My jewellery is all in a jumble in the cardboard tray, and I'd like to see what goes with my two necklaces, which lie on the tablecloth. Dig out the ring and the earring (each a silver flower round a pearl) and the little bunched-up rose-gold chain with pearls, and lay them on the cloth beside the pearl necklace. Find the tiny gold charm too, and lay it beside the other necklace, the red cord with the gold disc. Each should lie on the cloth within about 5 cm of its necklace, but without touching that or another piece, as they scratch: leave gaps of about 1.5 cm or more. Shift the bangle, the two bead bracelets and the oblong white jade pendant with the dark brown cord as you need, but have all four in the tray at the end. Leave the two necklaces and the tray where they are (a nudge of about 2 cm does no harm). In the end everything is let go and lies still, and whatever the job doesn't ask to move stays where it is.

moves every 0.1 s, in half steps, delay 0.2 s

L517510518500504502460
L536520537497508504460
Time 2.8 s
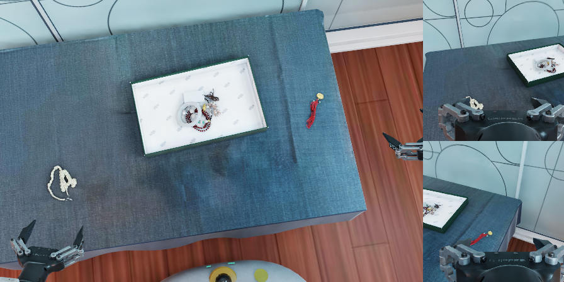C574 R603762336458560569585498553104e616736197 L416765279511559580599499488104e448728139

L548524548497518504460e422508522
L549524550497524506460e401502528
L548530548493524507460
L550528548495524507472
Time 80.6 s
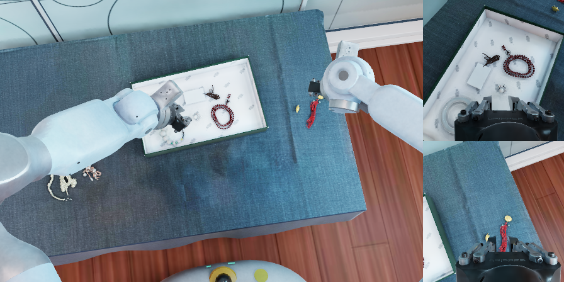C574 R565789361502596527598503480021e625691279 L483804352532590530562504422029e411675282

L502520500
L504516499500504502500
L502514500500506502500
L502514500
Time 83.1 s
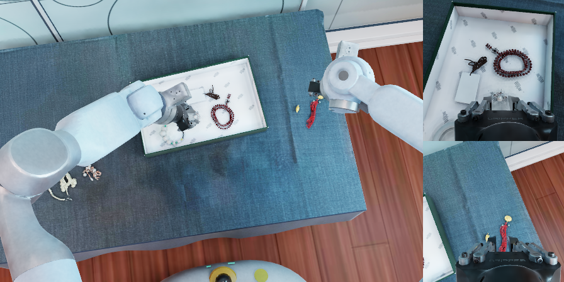C574 R565789361502596527598503480021e625691279 L488817355538590522539505408029e422686286

L502500500500500498494
L502500500500500500494
L498500500500500500488
L498500500500500500488
L498500500500500500488
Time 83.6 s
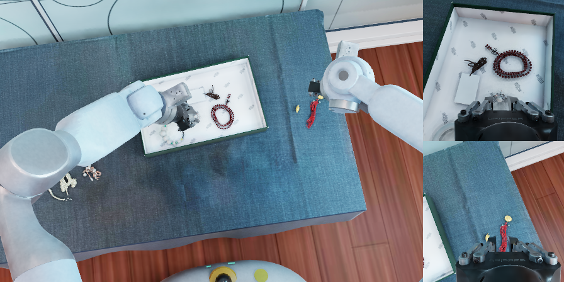C574 R565789361502596527598503480021e625691279 L488817355539590522539505408024e422686286

L498500500500500500490
L498500500500500500494
L498500500500500500494
L498490500500500500494
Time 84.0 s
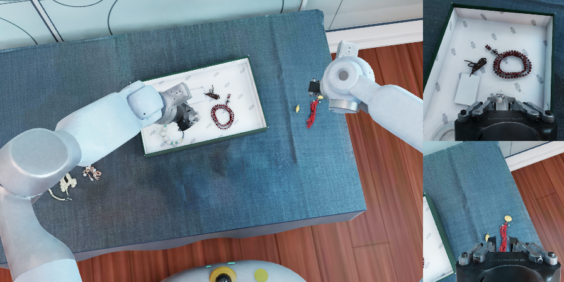C574 R565789361502596527598503480021e625691279 L488817355539590522539505408018e422686286

L498480500500500500504
L498460502
L497446504
L501442504e474474489
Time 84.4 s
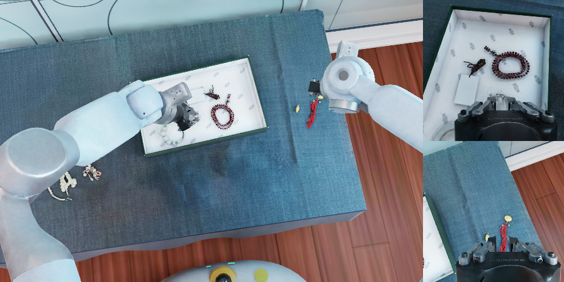C574 R565789361502596527598503480021e625691279 L488815355539590521539505408018e421684286

L499446504e474478489
L504468501
L502486502
hold
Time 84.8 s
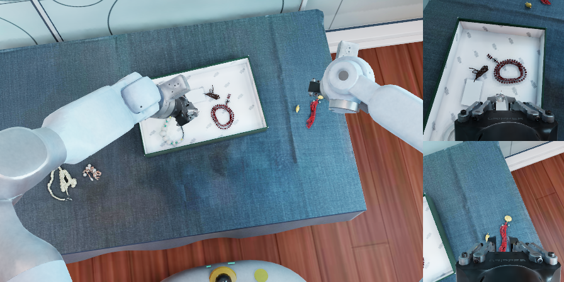C574 R565789361502596527598503480021e625691279 L488805355539590522539505408018e417679284

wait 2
L473498493500488500500
L448498484500478500500
L436498475498474500500
L438496472498474500500
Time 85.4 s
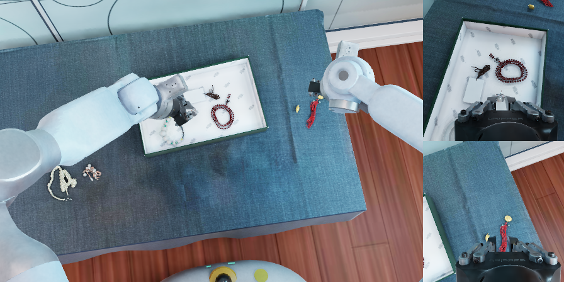C574 R565789361502596527598503480021e625691279 L487804355538589523542505409018e415678283

L449496478500478500500
L449496478500478500500
L443496477500474500500
L447496480500476500500
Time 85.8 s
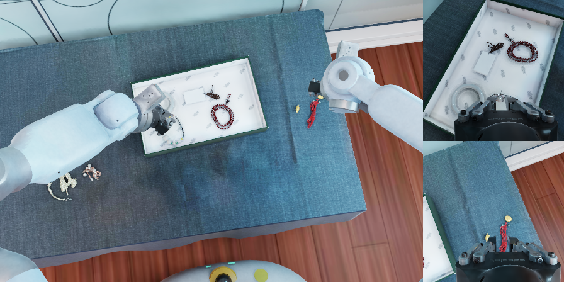C574 R565789361502596527598503480021e625691279 L472804350532590530560505420018e403677275

L450496476500478498500
L444498475500476498500
L445500477500478500500
L450500476500476500500
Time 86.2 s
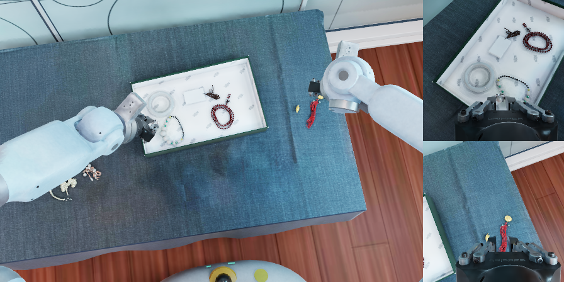C574 R565789361502596527598503480021e625691279 L460803346527590536573505432018e394677267

L442498474500474500500
L446500475500478500500
L447500478500478500500
L442500474500474498500
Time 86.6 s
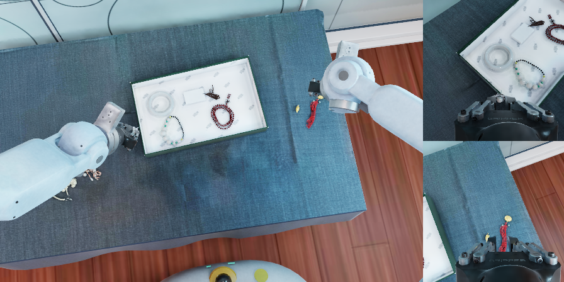C574 R565789361502596527598503480021e625691279 L447803341519590540584506447018e387676259

L445500477500476500500
L447500478498476500500
L443498477500474498500
L443500479500476500500
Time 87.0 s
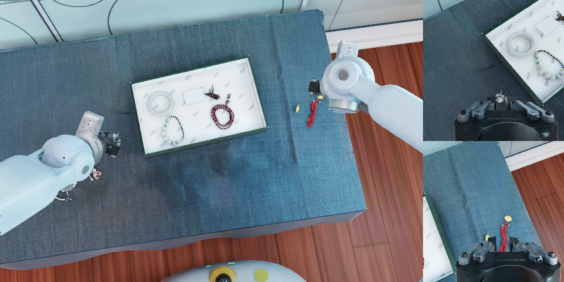C574 R565789361502596527598503480021e625691279 L435803337512590543593505462018e382677251

L446502475498478500500
L441498476500474500500
L441500478500476500500
L447506478500478500500
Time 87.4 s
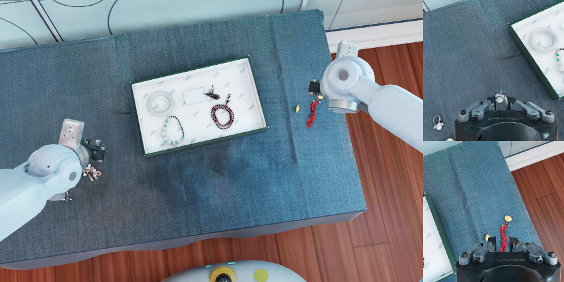C574 R565789361502596527598503480021e625691279 L423802332505590544598505480018e378676244

L437510476500474500500
L446512475500476500500e488518465
L464528485500478502500e497528485
L483540493500480500500
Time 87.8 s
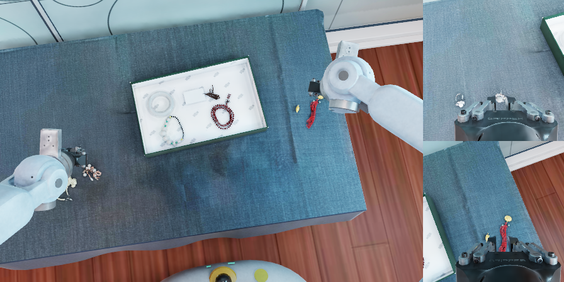C574 R565789361502596527598503480021e625691279 L411803328497590544600505497018e375677238

L487542491498484500500
L487534493500488500500
L488526498500490500500
L494522497
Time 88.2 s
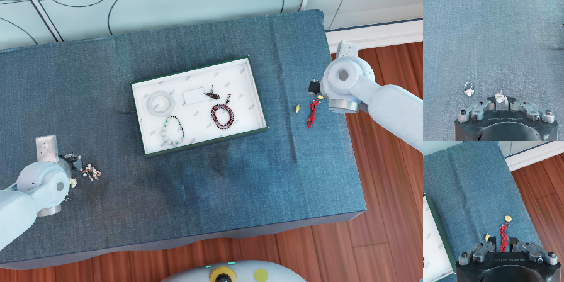C574 R565789361502596527598503480021e625691279 L406810326491589544599505511018e375682237

L496518501
L498516500
L498514498
L500514498
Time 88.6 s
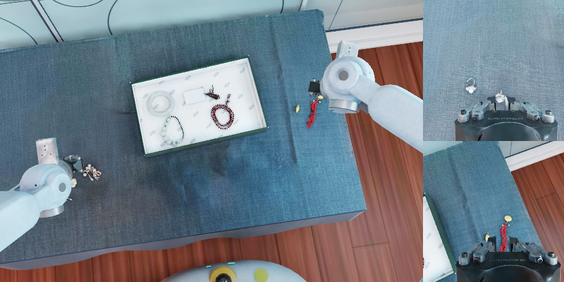C574 R565789361502596527598503480021e625691279 L405814326489590543599505515018e376684238

L498516498
L498516498
L498512498
L500508498
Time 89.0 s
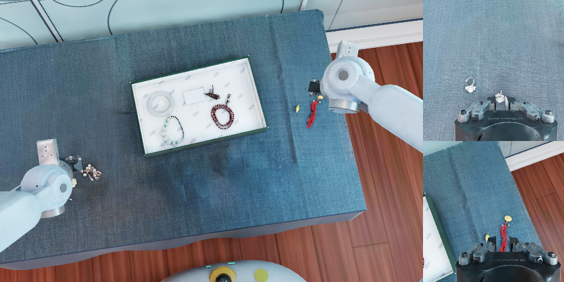C574 R565789361502596527598503480021e625691279 L405816326490590543599504515018e376685239

L500504498
L501504496
L500504498
L500504498
L501504496
L501504496
L500504498
L500504498
L501504496
L501504496
L501504496
L500504498
L500504498500502502514
L502502498500502502512
